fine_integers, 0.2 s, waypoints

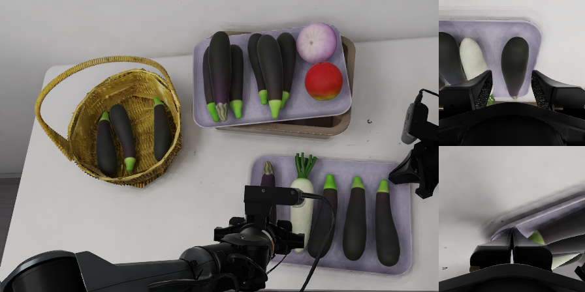R 322 -185 18, -5 61 -79, -90 31 30, 0. L 211 63 73, 44 -5 -90, 9 100 -1, 51. Camera 0 3 863, 42 16 -89, 3 -99 -17
32160,-18547,1811,-14722,22763,8200,0,21088,6281,7308,1241,26837,-360,5103

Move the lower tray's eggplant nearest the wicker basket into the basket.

32139,-18554,1815,-14694,22752,8076,0,22123,6274,6526,1200,26858,-251,5718
